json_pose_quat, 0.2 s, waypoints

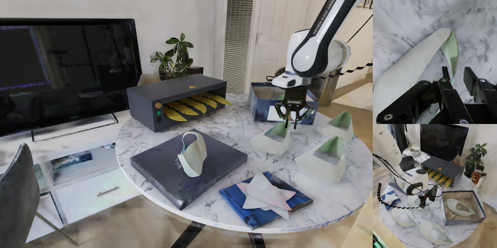R 433 -146 73, -7 -4 -100, -91 -41 8, 26. Camera 144 627 445, 69 -56 -45, -64 -77 -2
{"arm": {"position": [0.433, -0.146, 0.073], "rotation": [0.035, 0.839, -0.542, -0.019], "gripper": 0.026}}

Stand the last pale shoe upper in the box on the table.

{"arm": {"position": [0.436, -0.151, 0.135], "rotation": [0.035, 0.839, -0.542, -0.022], "gripper": 0.027}}
